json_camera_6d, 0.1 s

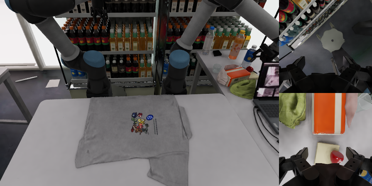R 769 -176 1179, -27 57 78, -32 -81 49, 85. L -270 -477 1222, -1 78 62, 78 40 -49, 85. Camera 738, 1 -76 -65
{"right": {"position": [0.769, -0.176, 1.179], "rotation": [-0.910, 0.118, -0.398, -0.320, -0.811, 0.490], "gripper": 0.085}, "left": {"position": [-0.270, -0.477, 1.222], "rotation": [0.630, -0.478, 0.613, 0.777, 0.397, -0.489], "gripper": 0.085}}

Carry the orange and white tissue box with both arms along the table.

{"right": {"position": [0.768, -0.170, 1.178], "rotation": [-0.917, 0.090, -0.390, -0.291, -0.819, 0.494], "gripper": 0.085}, "left": {"position": [-0.270, -0.477, 1.222], "rotation": [0.630, -0.477, 0.613, 0.777, 0.397, -0.489], "gripper": 0.085}}
